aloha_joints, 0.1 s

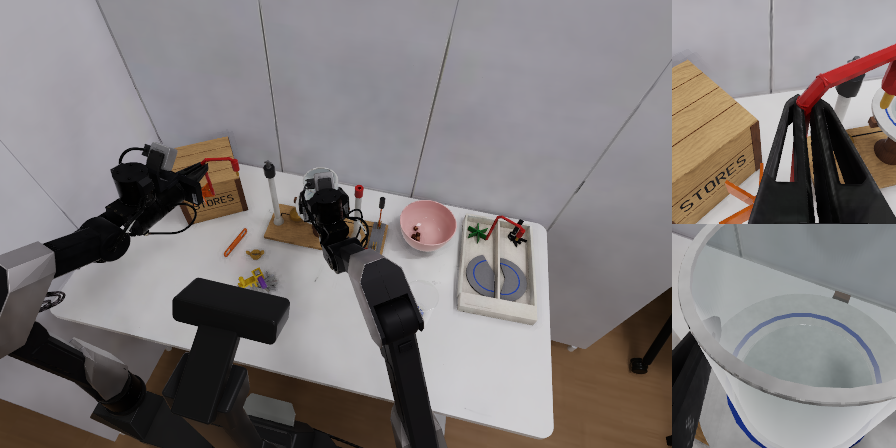R joints 37 128 -87 -25 -14 3, 504 -3 178, 87 37 -32, 39 -92 0, 84. L joints -17 84 -57 -18 5 -1, 396 223 322, 96 -22 -19, -22 -98 1, 7. Camera -138 -195 965, 57 14 -81, 24 -97 0
[-0.294, 1.466, -0.999, -0.310, 0.081, -0.024, 0.08, 0.648, 2.235, -1.513, -0.430, -0.236, 0.048, 0.86]

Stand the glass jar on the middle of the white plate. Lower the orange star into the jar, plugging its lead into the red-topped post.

[-0.299, 1.466, -1.004, -0.308, 0.088, -0.021, 0.00, 0.648, 2.225, -1.513, -0.434, -0.238, 0.047, 0.45]
